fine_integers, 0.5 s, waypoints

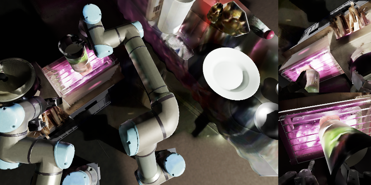R 693 132 378, 27 27 -92, -33 93 18, 55. L 372 300 425, 46 -1 -89, 3 100 0, 87. Camera 73 1 1214, 33 -13 -94, -17 -98 8
69265,13213,37793,-4318,27670,3340,5542,37171,30026,42490,388,26652,-96,8737

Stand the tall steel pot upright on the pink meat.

68764,12749,41237,-4317,27673,3335,6018,37172,30031,42490,387,26652,-94,8744
